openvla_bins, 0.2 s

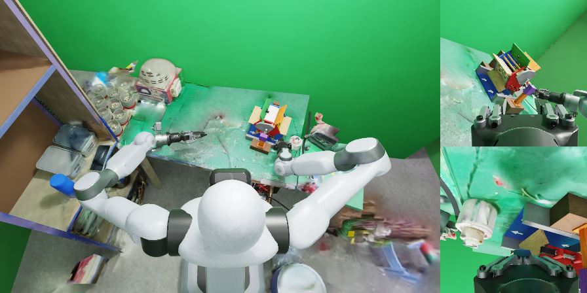R 335 -44 1356, 13 -45 88, -99 1 15, 0. L -84 -65 1259, 96 -14 25, 27 25 -93, 49. Camera 1247, 1 -48 -88

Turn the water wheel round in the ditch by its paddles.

133 119 128 128 128 128 0 128 128 128 128 128 128 142
